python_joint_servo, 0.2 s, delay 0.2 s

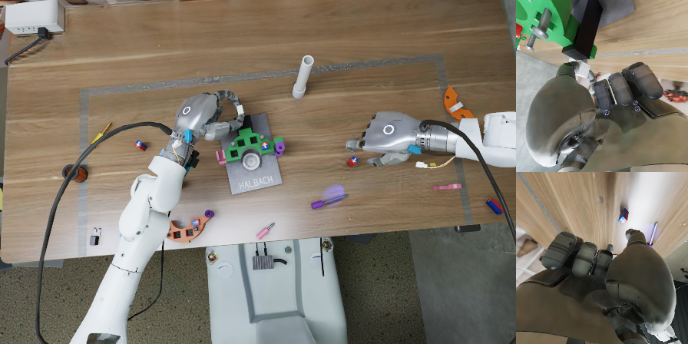R joints -21 -67 -40 -82 -34 60 18, 484 -241 113, 2 3 -100, -68 -73 -4, 37, tips -56 -138 236, -56 -184 236, -27 -142 136, -6 -143 132, 16 -145 128. L joints 42 32 29 -92 21 5 -9, 622 43 120, 13 -70 -70, 99 16 2, 20, tips -46 155 224, -46 183 226, -21 153 128, -1 156 123, 20 157 118. Camera 347 29 888, 16 -2 -99, -11 -99 0
right.servo_j([-0.368, -1.165, -0.704, -1.423, -0.597, 1.039, 0.314])
right.gripper.move(0.037)
right.move_thumb(-0.056, -0.138, 0.236)
right.move_index(-0.056, -0.184, 0.236)
right.move_middle(-0.027, -0.142, 0.136)
right.move_ring(-0.006, -0.143, 0.132)
right.move_little(0.016, -0.145, 0.128)
left.servo_j([0.728, 0.561, 0.507, -1.609, 0.367, 0.080, -0.152])
left.gripper.move(0.020)
left.move_thumb(-0.046, 0.155, 0.224)
left.move_index(-0.046, 0.183, 0.226)
left.move_middle(-0.021, 0.153, 0.128)
left.move_ring(-0.001, 0.156, 0.123)
left.move_little(0.020, 0.157, 0.118)

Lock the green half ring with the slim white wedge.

right.gripper.move(0.036)
right.move_index(-0.056, -0.185, 0.236)
left.servo_j([0.727, 0.561, 0.509, -1.607, 0.368, 0.080, -0.152])
left.gripper.move(0.008)
left.move_index(-0.046, 0.184, 0.226)
